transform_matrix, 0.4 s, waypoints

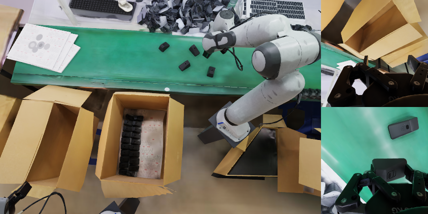R 405 -658 100, 0 1 -100, -20 98 1, 68. L 353 525 406, 50 -2 -87, 2 100 -1, 88. Camera 91 12 1198, 20 -17 -97, -64 -77 0
right matrix: -0.979 -0.205 0.003 0.405 -0.205 0.979 0.008 -0.658 -0.004 0.007 -1.000 0.100; gripper: 0.068
left matrix: -0.868 0.022 0.495 0.353 0.015 1.000 -0.018 0.525 -0.496 -0.008 -0.869 0.406; gripper: 0.088

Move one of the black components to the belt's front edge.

right matrix: -0.766 -0.643 0.003 0.462 -0.643 0.766 0.007 -0.548 -0.007 0.003 -1.000 0.100; gripper: 0.028
